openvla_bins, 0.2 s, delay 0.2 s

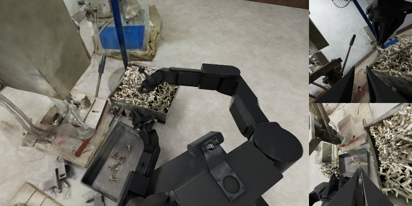R -75 -65 889, -67 48 57, 45 -36 82, 6. L -104 42 844, -50 -84 20, 60 -16 79, 27. Camera 1146, 0 -56 -83

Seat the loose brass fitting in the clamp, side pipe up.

120 127 123 116 143 151 0 125 121 130 128 128 128 72
